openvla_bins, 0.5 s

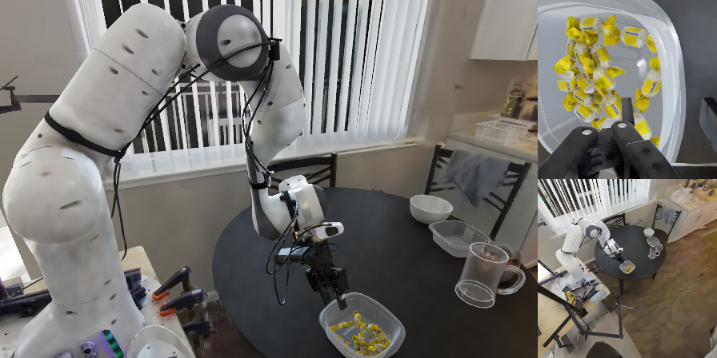R 173 326 758, 33 94 -10, -49 26 83, 51. Camera 652, 0 -92 -40

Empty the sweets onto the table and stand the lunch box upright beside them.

130 134 128 128 128 128 137
